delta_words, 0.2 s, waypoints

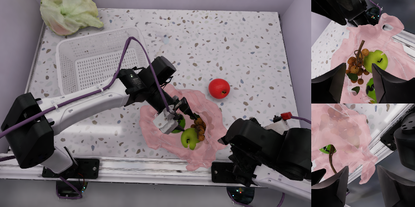R 203 613 85, -2 95 31, 55 27 -79, 52. L 91 624 161, 73 34 -60, -69 43 -59, 50. Camera 798, -1 94 34, 100 1 0

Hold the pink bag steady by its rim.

R left 1 down 11 away 4 tipnear 1 open 1 L close 1
